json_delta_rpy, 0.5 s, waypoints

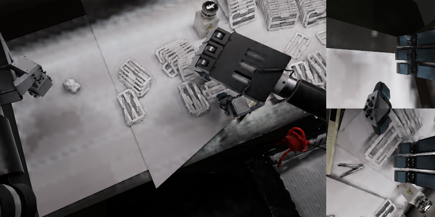R 501 -88 37, 16 -18 -97, -94 -33 -10, 38, tips -108 -62 134, -112 -115 132, -81 -125 130, -58 -144 125. L 488 363 119, -9 17 -98, 45 89 12, 43, tips -109 64 133, -109 113 132, -84 131 132, -61 150 125. Camera 288 57 547, 29 -1 -96, -2 -100 0

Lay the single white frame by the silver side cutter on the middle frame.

{"right": {"position": {"x": -0.6, "y": 4.4, "z": -13.6}, "rotation": {"roll": -0.2, "pitch": -0.2, "yaw": 0.0}, "grip": 0.33, "thumb": {"thumb_x": -0.3, "thumb_y": 0.0, "thumb_z": 0.0}, "index": {"index_x": -0.4, "index_y": -0.4, "index_z": 0.1}, "middle": {"middle_x": 0.3, "middle_y": 0.4, "middle_z": -0.1}, "ring": {"ring_x": 0.0, "ring_y": 0.1, "ring_z": 0.0}}, "left": {"position": {"x": 0.1, "y": 0.0, "z": 0.1}, "rotation": {"roll": 0.1, "pitch": 0.1, "yaw": -0.1}, "thumb": {"thumb_x": 0.1, "thumb_y": -0.3, "thumb_z": 0.2}, "index": {"index_x": -0.5, "index_y": 0.6, "index_z": 0.1}, "middle": {"middle_x": 0.2, "middle_y": -0.2, "middle_z": 0.0}, "ring": {"ring_x": 0.1, "ring_y": -0.1, "ring_z": 0.0}}}
